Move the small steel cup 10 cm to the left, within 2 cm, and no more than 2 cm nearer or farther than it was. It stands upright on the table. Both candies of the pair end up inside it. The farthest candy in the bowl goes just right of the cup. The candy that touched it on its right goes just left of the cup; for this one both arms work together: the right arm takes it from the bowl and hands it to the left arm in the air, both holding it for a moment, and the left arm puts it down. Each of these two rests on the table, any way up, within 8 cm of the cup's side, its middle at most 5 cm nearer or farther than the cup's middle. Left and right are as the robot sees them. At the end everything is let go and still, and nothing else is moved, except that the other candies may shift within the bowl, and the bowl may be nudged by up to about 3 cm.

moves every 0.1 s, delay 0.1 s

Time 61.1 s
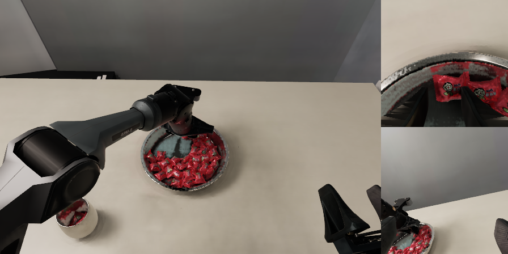C549 R559588301484503599593533515100 L494644374506589546597506476034

L504505505
L503507504
L502509504
L501510504
L502506503
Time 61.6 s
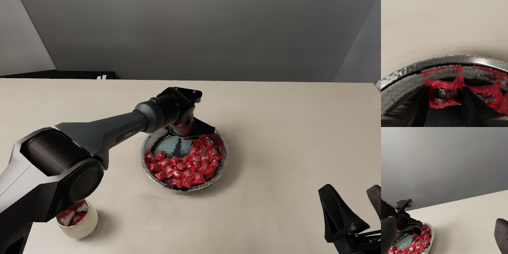C549 R559588301484503599593533515100 L494647375506588547597505476034

L502502504
L501500503
L501500503
L501500503
L501500503
L501500503
L501500503
L501500503
L501500503
L501500502
hold
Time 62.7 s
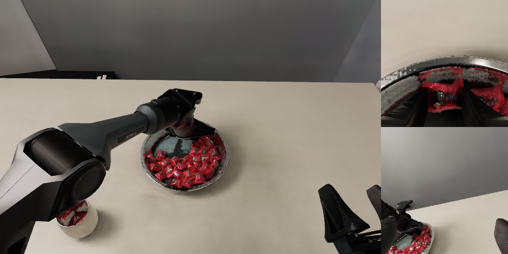C549 R559588301484503599593533515100 L495648376507588547597505477034

hold
hold
hold
L499500500500500500466
L499500500499500500466
